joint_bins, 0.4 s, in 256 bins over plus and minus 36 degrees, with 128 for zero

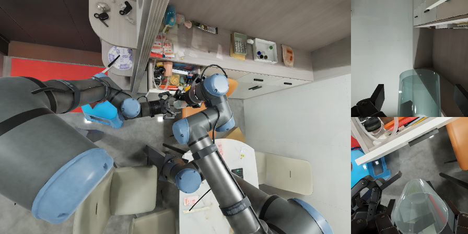R joints -49 -77 -123 -69 90 45, 369 -163 405, 0 0 -100, -9 -100 0, 63. L joints -113 -106 -135 -119 -53 -1, 368 -165 361, 50 -86 0, 86 50 0, 88. Camera 143 60 1086, 19 -30 -94, 29 -89 34

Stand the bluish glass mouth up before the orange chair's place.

125 130 133 121 128 125 115 128 128 128 128 128 128 255
